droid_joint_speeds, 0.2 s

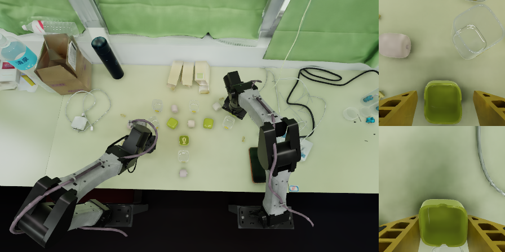R joints 15 130 98 -53 9 48, 443 -217 21, 13 -13 -98, -56 -83 3, 44. L joints -30 88 37 -10 -15 -26, 305 183 37, 53 -1 -85, 0 -100 0, 61. Camera 70 -26 903, 32 1 -95, 1 -100 -1

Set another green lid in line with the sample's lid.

[0.12, -0.61, -0.23, -0.40, -0.05, -0.34, 0.68, 0.51, 0.09, 1.06, -1.28, 0.44, 0.48, 0.35]
